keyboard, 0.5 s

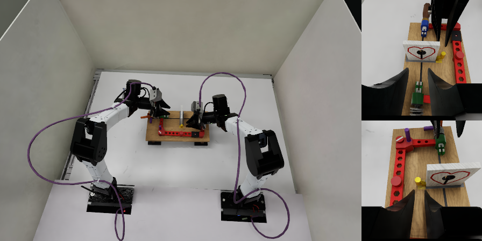R 37 865 442, -95 32 5, 6 2 100, 16. L -62 825 500, 97 24 2, 2 1 -100, 33. Camera 984, 0 88 47, 100 0 0

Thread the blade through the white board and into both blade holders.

R> d42 r10 w30 e3 l8 z27 L> a56 f3 w16 i2 q1 j8 x5
